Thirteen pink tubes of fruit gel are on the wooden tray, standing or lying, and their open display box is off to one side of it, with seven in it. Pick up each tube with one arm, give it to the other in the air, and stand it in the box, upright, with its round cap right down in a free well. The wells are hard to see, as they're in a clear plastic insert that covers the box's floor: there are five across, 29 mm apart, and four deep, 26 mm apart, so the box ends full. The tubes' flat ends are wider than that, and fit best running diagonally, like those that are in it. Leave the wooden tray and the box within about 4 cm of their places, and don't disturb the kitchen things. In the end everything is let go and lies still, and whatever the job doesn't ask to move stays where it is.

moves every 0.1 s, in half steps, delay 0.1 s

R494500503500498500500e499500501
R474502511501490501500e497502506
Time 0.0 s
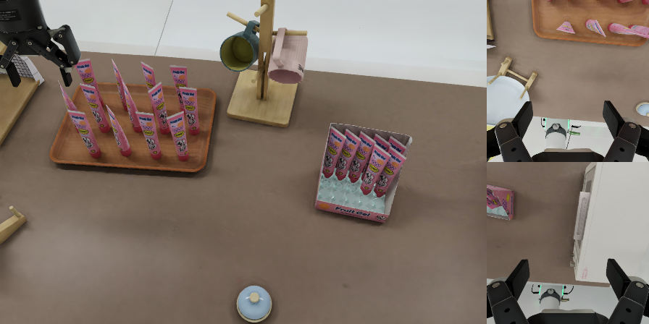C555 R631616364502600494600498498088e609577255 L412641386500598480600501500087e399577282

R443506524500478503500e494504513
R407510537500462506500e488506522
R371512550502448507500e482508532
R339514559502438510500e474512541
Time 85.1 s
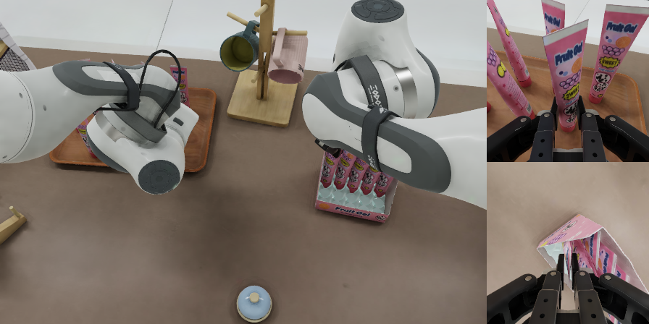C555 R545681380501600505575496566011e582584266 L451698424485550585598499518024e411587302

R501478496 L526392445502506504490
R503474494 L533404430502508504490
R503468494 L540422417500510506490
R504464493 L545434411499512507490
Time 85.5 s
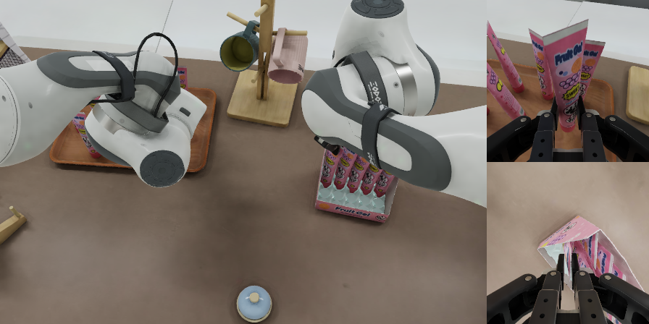C555 R545679380501600505575496566011e582584266 L459688421490550586599497514024e410584295

R505468491 L527448425499508507490
R507462490499494501500 L529450426500508508490
R508454488499488501500 L530450425500508508490
R509446487500482500500 L541446419500510506490
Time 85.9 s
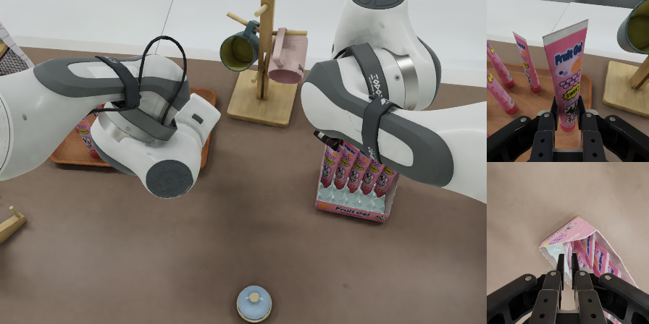C555 R544676381501600505575496567011e582584266 L468683413495551586600497508024e410581289

R508452485500486500500 L526450429502508507490
R508446483499480499519 L528448428502510507490
R505440480499474499519 L527448425502510507490
R505432480500468497518 L537446420502512507490
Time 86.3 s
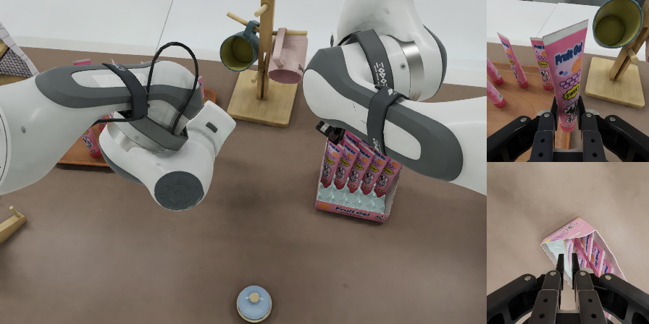C555 R544671381499600505569497573018e583583266 L477679406500551586600496502024e410580285

R506442481500474497506 L524450432502508507490
R505438480500472497500 L526450429502508507490
R505436477500470494500 L528450428502510507490
R502428477500466494500 L536448422502512507490
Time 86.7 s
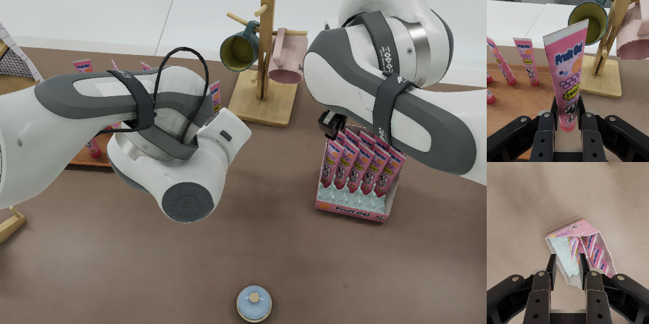C555 R542665380498600504560498580030e584583265 L485676400505551586600496496024e411579281

R505440480500474494500 L521454432502508507490
R508438480503474494500 L522452431505508507490
R509436481501470493500 L526450429505510507490
R509430478501466493500 L534448423505512507490
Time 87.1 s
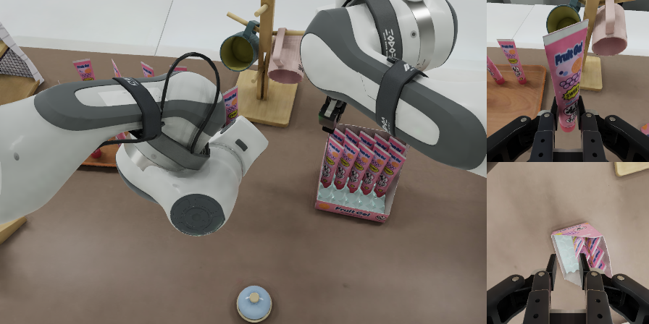C555 R539656378497600502546499589030e584583265 L495672391511551586599496489024e411578277

R512440481501474493500 L519454434503508508490
R512438484504474493500 L522452434503508508490
R510436482504472493500 L524452432505508507490
R510430480502468491500 L533450428505510507490
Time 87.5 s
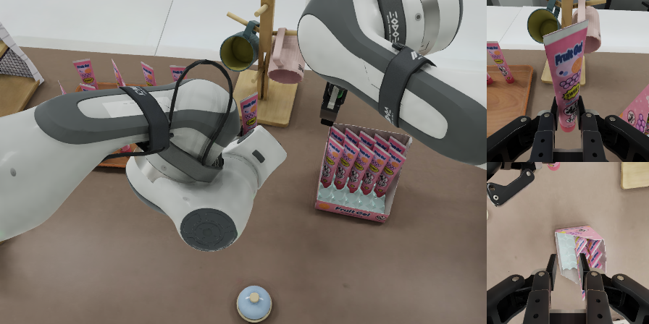C555 R536649376497600502532499595030e584582264 L504668384517550585599496483024e411577274

R513442482501474493500 L520454440505508507490
R515438484501474493500 L524452441506508508490
R513436485504472493500 L527448441507510507490
R511430485504468493500 L538446434507512507490
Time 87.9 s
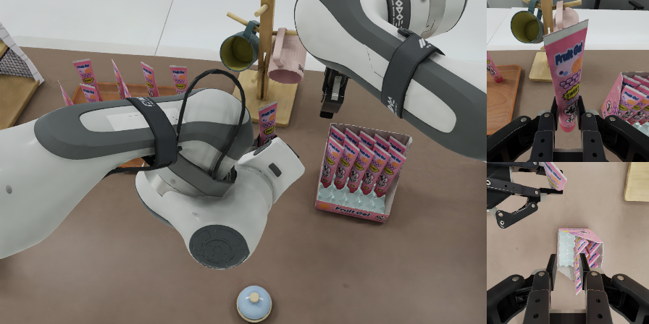C555 R534642374497600501518500598030e584582264 L512665376522550584597496477024e411577271

R512444487504476493500 L526450448506508505490
R508432485501470493500 L527442449506510505490
R505422483501462493500 L527436449507512507490
R489424476501452493500 L515436460507512507490
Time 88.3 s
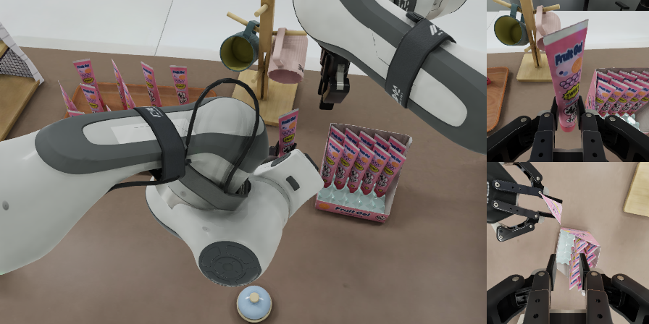C555 R532634372497600500502500600030e584582264 L520661369527549583596496471024e411577269

R475434474503452494500 L504440469506512505490
R478458480503464494500 L489450479506508505490
R478478483503472494500 L480462487506504505490
R482490484501476493500 L476470491506500505490
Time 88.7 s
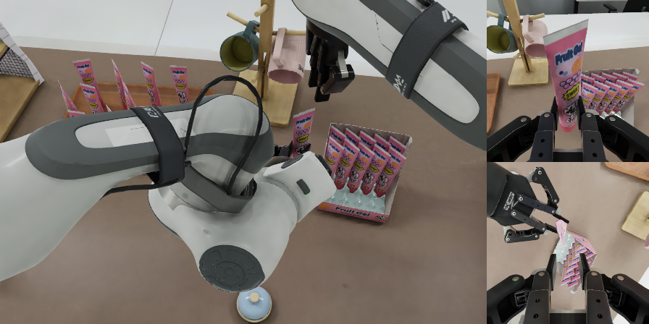C555 R527625367497600500479500598030e583583264 L525656365532548582594496465024e410576268

R484494482501478493500 L474474493503500506490
R486492482503482494500 L474476493503500506490
R491490483503486494500 L474476493503500506490
R499490489503490494500 L473478494504498504490
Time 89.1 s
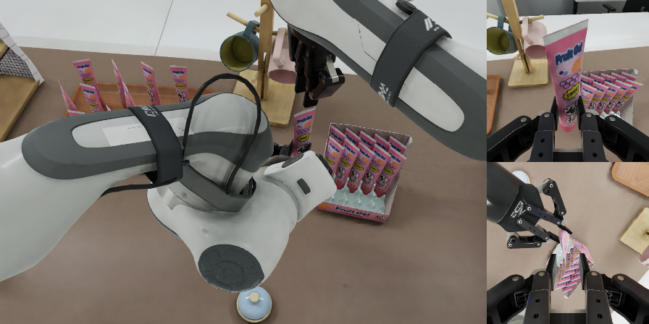C555 R522625365498600499468500595030e581583264 L525655365532548581594497465024e409576267

R504488490503490494500 L474484493
R504488490503492494500 L480492492
R501488490503490494500 L487498494
R499490489503490494500 L494502497
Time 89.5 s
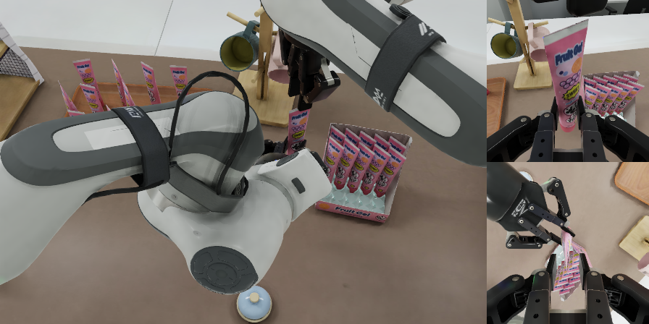C555 R520625363498600498463501593030e581583264 L522652364531547583594498465024e408576264

R502490491503492494500
R507490495504496496500 L504504501
R513490498504500496500 L506502503
R514490499504500496500 L506502503
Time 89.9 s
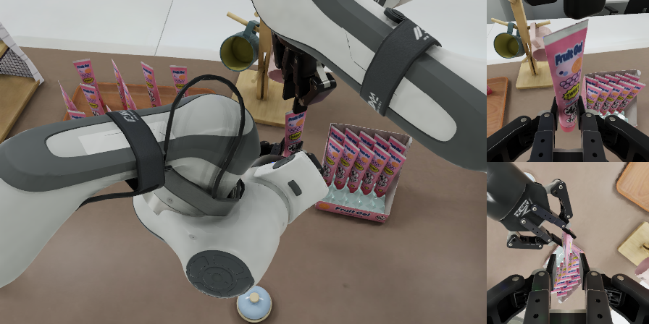C555 R518625362498600498459501591030e581583264 L521652364531547583594499466024e407576263

R514490499504500496500 L506502503
R514490499504502496500 L506502503
R514490499504502496500 L506502503
R516490501504502496500 L506502503
R513492498 L506502503
R511494497 L506502503
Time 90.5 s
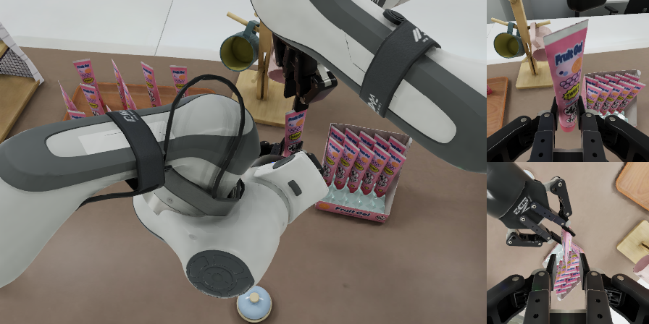C555 R519624362499600500459500591030e581583264 L521652364531547583594499466024e407576263

R507498495 L506502503
R504500496 L506502503
R501504496 L506502503
R501506496 L506500503
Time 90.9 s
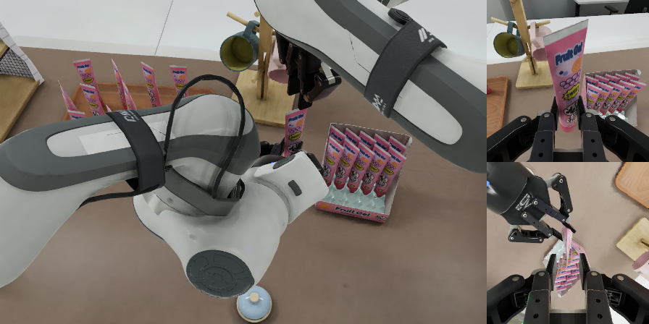C555 R520623362500600500459500591030e581583263 L521652364531547583594499466024e407576263

R500506497 L506500503
R500504497 L504498501
R500502497
hold
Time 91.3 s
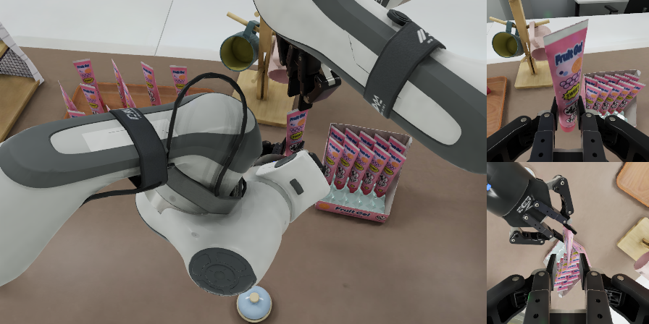C555 R520624362500600500459500591030e581583263 L521652364531547582594498466024e407576264

hold
hold
hold
hold
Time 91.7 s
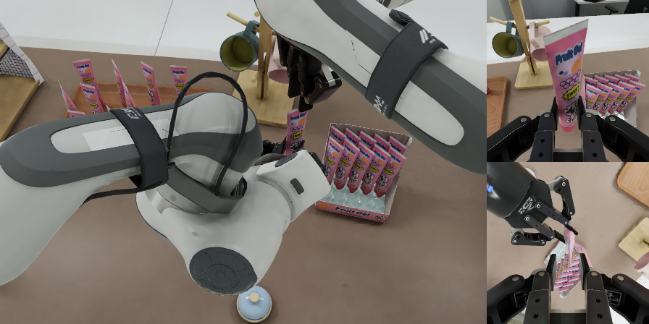C555 R520624362500600500459500591030e581583263 L521652364531547583594498466024e407576264

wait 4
R497508503501496499500
R499514504
R499520504500492500500
R500524506500490500500
R502526504500490500500
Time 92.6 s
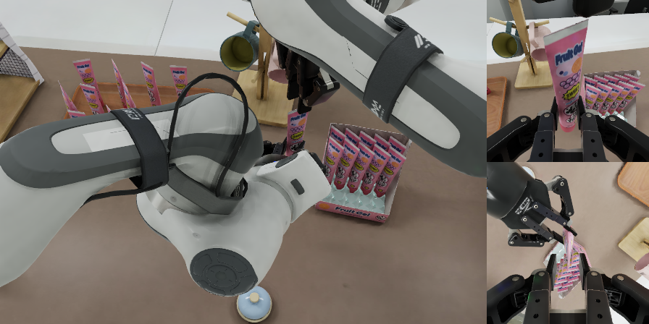C555 R520626362501600500459500591030e581583263 L522652364531547583594499466024e408576264

R503526503500490500500
R503518500500490500500
R501514499500492500500
R501514499500492500500
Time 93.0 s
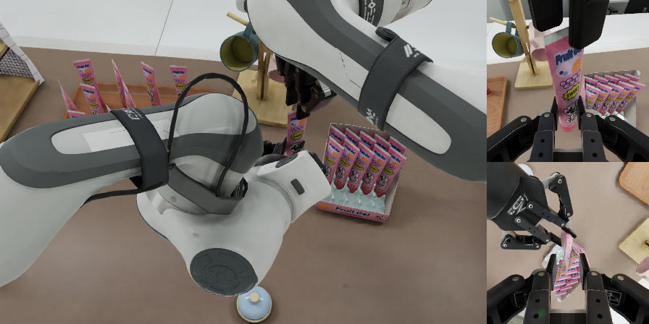C555 R520629363501600500458500591030e581583262 L522652364531547583594499466024e408576264

R503510500499492501500
R503512500499492501500
R503512500500492503500
R503510500500492503500
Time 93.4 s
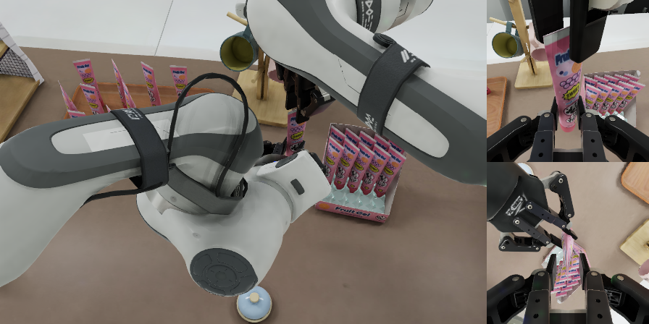C555 R520631362501600500458501591030e582582262 L522652364531547583594499466024e408576264

R503510500501492501500
R503506500500492500482
R501502499500492500482
R501500501500494500483
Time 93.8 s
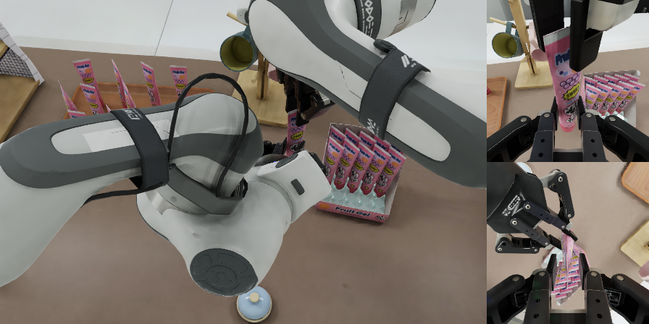C555 R520633362501600500458500591021e582582262 L522652364531547583594499466024e408576264

R501498501500494500500
R501498501500494500500
R501498501500494500500
R501498501500494500500
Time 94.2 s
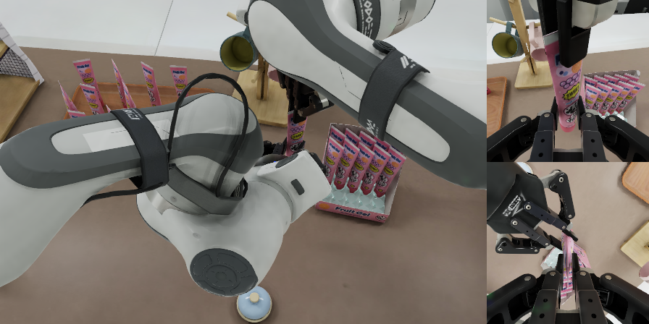C555 R520633362501600500457500590012e582582261 L522652364531547583594499466024e408576264

hold
hold
hold
hold
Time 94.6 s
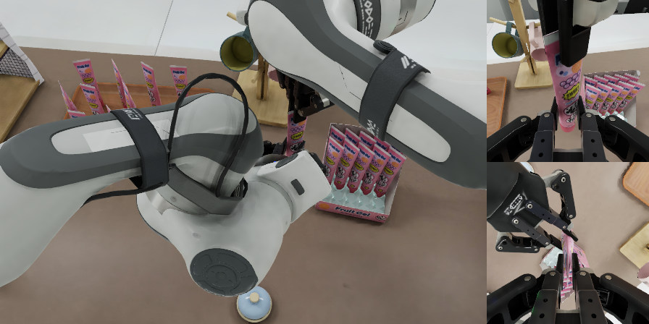C555 R520633362501600500455500589012e582582261 L522652364531547583594499466024e408576264

R503500503499500501488
R501500501499500501488
R501500501499500501488
R500500500500500500494
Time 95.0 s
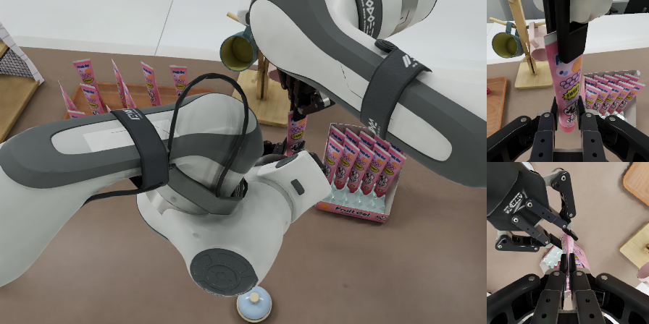C555 R520633362501600500455500589006e583582262 L522652364531547583594499466024e408576264

R500500500500500500495
R499500501500500500495
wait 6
L499500501500500500533
L499500501500500500533
L499500501500500500533
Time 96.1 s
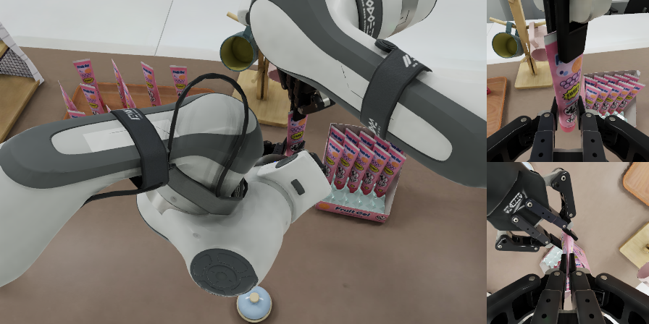C555 R520633362501600500455500589005e583582262 L522652364531547583594499466024e408576264

L499500501500500500523
L499502501500500500509
hold
L499504501
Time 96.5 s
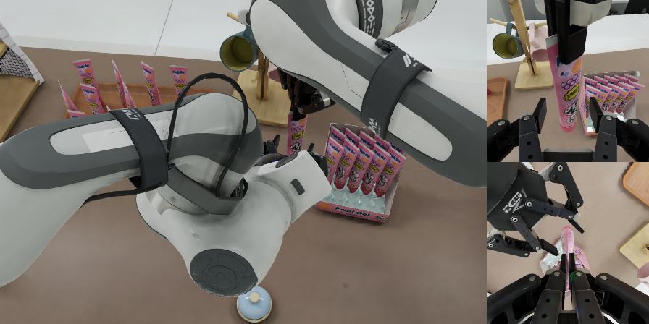C555 R521633362501600500455500589005e583582262 L521652364531547583594499466057e407576263

L499504501
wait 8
R500500508 L498494490
R504500517 L493490481
R518504527500508500495 L483482468
R530510535499514501495 L470476456499498501500
R545518530499526501495 L452492481497492500500
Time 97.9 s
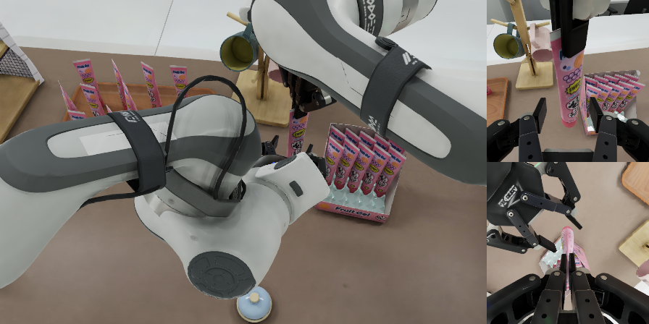C555 R521633363501600500455500589005e582582262 L521652364531547583594499465057e407576263

R551526522499538501495 L437508510496486502500
R539524508499536504495 L444516523494486500500
R535528497499536504495 L445530542493484499500
R538528488499536504495 L449536553493482499500
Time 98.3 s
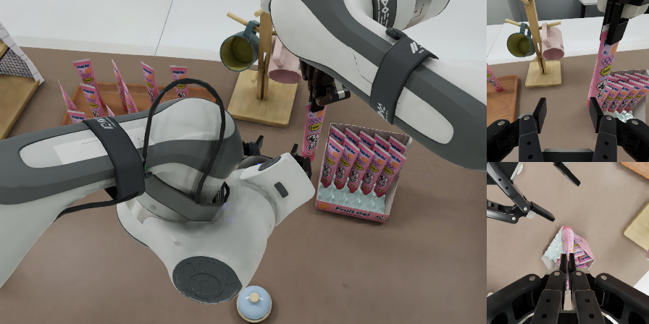C555 R529635369502600500469500595005e583582263 L514651364527547584595500469057e404575259

R543528482499540504495 L448542563494480497500
R537518480499530504495 L467536548494484497500
R541518478499530504495 L473542551496484496500
R544518478500532503495 L472546558496484496500
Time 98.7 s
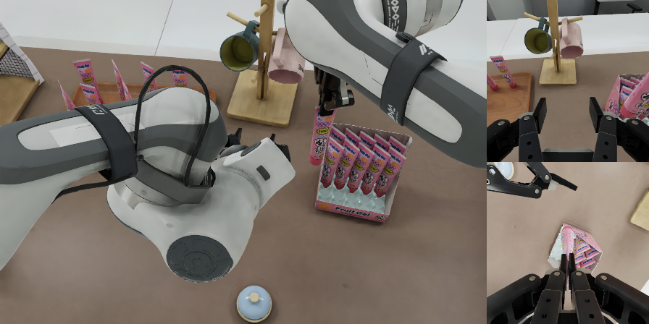C555 R533639369502600499484501599005e585581263 L505655372519548585597501477057e404575260

R551524479501538501495 L467550570496482496500
R543520480501528501495 L479540556496486496500
R546522479501530501495 L480540560496486496500
R549522479501532501495 L481540566497486494500
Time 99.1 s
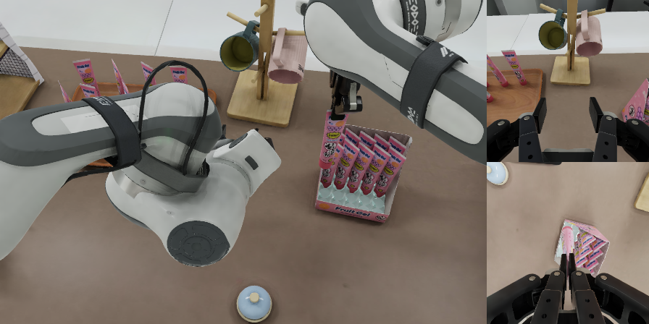C555 R538641369501600499498501600005e588580261 L497661379513549586599501485057e406576264

R553524480501536499495 L474542576498484496500
R543520480501528499495 L486536563497488494500
R544520481501528501495 L486540566497486494500
R547522481501532501495 L484540572497484494500
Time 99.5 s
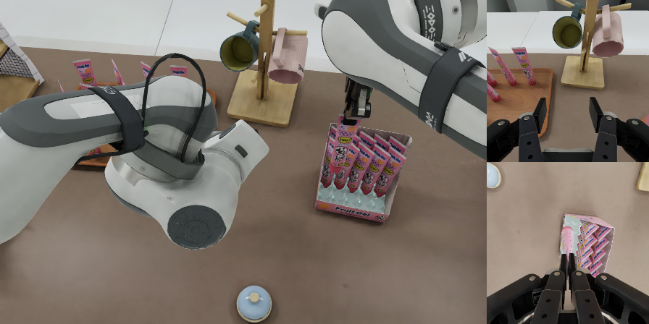C555 R544644369501600499513501599005e591579259 L491666387507550586600502491057e407576269

R554524482503538500495 L477544579498482496500
R544520481503528500495 L488538564498488496500
R543520480503528500495 L485542567498486496500
R546520479501532501495 L481544572500486494500
